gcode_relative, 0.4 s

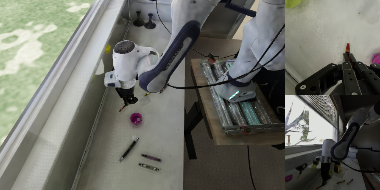R 578 82 49, 7 7 -99, -73 68 0, 6. Camera 517 452 721, -3 -52 -85, -100 6 0

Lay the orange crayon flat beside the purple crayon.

G91 G1 X-0.2 Y-0.3 Z0.1 A0.0 B0.0 C0.0 S0.0
